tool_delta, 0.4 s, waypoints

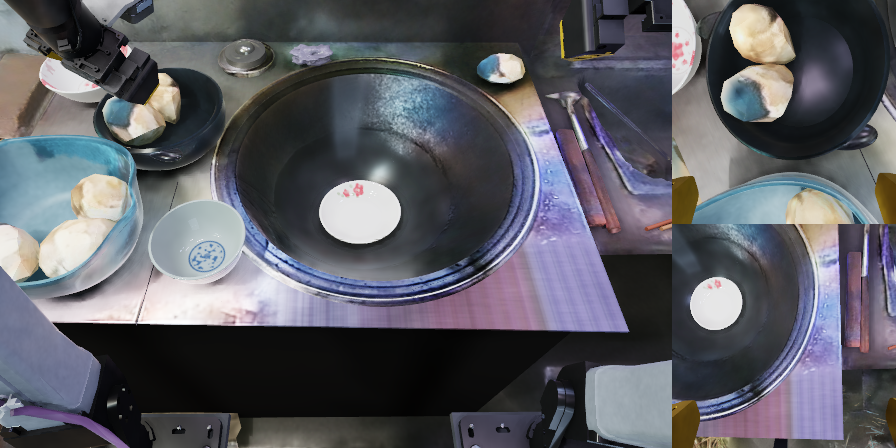R 271 242 363, -1 88 48, 100 2 0, 93. L -297 353 483, -8 90 43, 87 27 -41, 85. Camera 544, -1 82 57, 100 1 0

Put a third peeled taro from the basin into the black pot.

R594517655493516506501 L366478500455520514501
